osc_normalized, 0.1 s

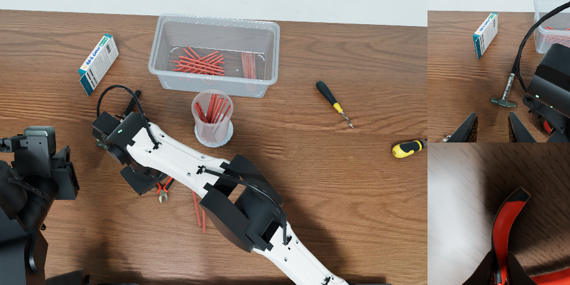R 268 148 18, -1 -2 -100, 70 -71 1, 11. L 247 286 233, 87 2 -48, 2 -100 0, 23. Camera 1 -2 858, 40 1 -91, 4 -100 0

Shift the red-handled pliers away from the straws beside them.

[0.000, 0.000, 0.000, -0.003, 0.000, -0.004, 1.00, 0.000, 0.000, 0.000, 0.000, 0.000, 0.000, 0.52]
